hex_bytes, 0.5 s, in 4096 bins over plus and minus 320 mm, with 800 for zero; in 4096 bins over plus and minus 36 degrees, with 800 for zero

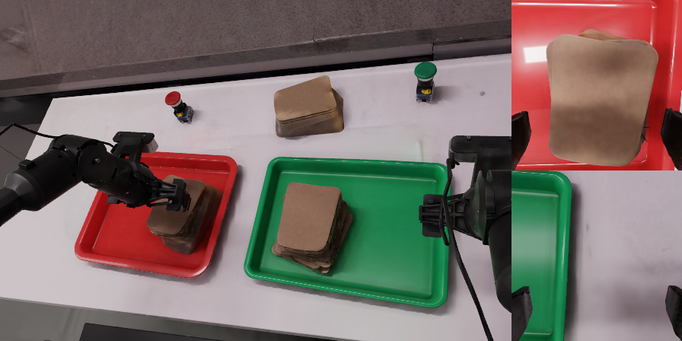R 124 586 232, 7 93 35, 98 0 -19, 100. L -385 616 351, 4 99 17, 97 1 -25, 99. Camera 716, -27 82 51, 95 31 0

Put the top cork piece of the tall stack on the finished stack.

8008008008008008000037FC80481B7F480086D000
